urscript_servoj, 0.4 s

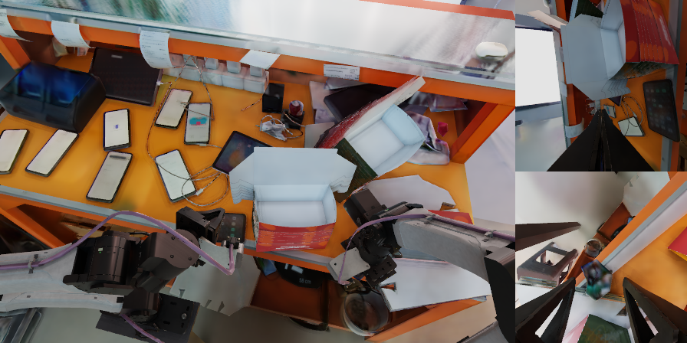R joints 38 98 49 -42 0 -93, 206 -151 25, 0 -1 -100, 76 66 -1, 64. L joints -72 25 28 -37 -47 59, 172 178 226, 87 -32 -38, -39 5 -92, 0. Camera -97 37 812, 54 12 -83, 22 -97 0
servoj([0.6613, 1.7036, 0.8600, -0.7313, 0.0014, -1.6264]) # right
rq_move(74) # right
servoj([-1.2630, 0.4410, 0.4858, -0.6419, -0.8245, 1.0284]) # left
rq_move(255) # left

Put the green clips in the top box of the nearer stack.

servoj([0.6711, 1.7109, 0.8371, -0.7025, 0.0056, -1.6109]) # right
rq_move(77) # right
